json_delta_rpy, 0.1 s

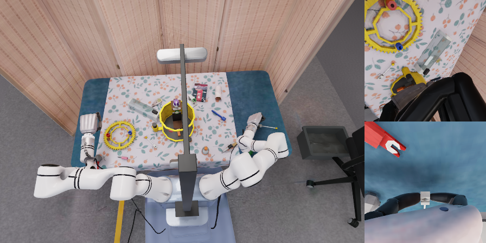R 405 -502 37, -7 -46 -88, 99 -13 -1, 14, tips -7 100 114, -21 112 146, -26 82 95, -39 82 75, -57 86 66. L 382 439 260, 50 -44 -75, 86 11 51, 0, tips 11 98 103, 37 112 135, 39 81 90, 54 82 79, 65 87 60. Camera -183 14 1245, 48 -2 -88, -6 -100 -2

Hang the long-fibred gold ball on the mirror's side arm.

{"right": {"position": {"x": 1.3, "y": 15.6, "z": 12.9}, "rotation": {"roll": 3.5, "pitch": 0.0, "yaw": 1.5}, "grip": 0.04}}
